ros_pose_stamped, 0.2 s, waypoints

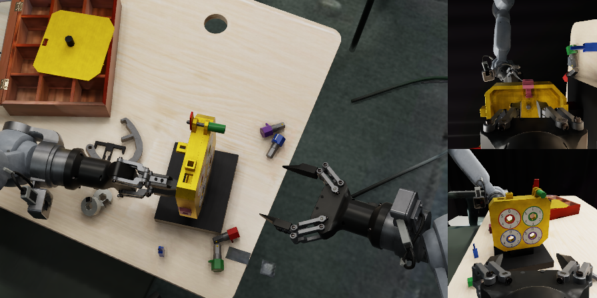R 418 81 117, 5 93 -36, 100 -5 0, 90. L 365 219 107, 22 -98 0, 0 0 -100, 26. Camera 108 33 1015, 35 15 -92, 40 -92 0
right_pose: {position: {x: 0.4185, y: 0.0805, z: 0.1171}, orientation: {x: -0.597, y: -0.568, z: -0.410, w: 0.391}}
right_gripper: {position: 0.0898}
left_pose: {position: {x: 0.3650, y: 0.2186, z: 0.1073}, orientation: {x: -0.078, y: 0.704, z: -0.702, w: 0.076}}
left_gripper: {position: 0.0264}

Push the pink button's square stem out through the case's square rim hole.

right_pose: {position: {x: 0.4187, y: 0.0804, z: 0.1174}, orientation: {x: -0.598, y: -0.568, z: -0.410, w: 0.391}}
left_pose: {position: {x: 0.3671, y: 0.2198, z: 0.1083}, orientation: {x: -0.079, y: 0.705, z: -0.701, w: 0.079}}
left_gripper: {position: 0.0269}
